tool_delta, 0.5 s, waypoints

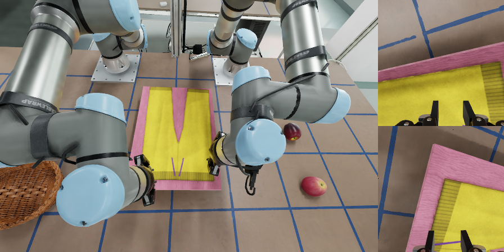R -91 532 112, 8 95 29, -29 -26 92, 33. L 111 531 189, -8 96 26, -26 23 -94, 31. Camera 706, 5 87 50, 100 -6 0

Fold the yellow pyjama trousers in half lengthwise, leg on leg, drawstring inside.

R416504513508509431505 L471334544490512569507
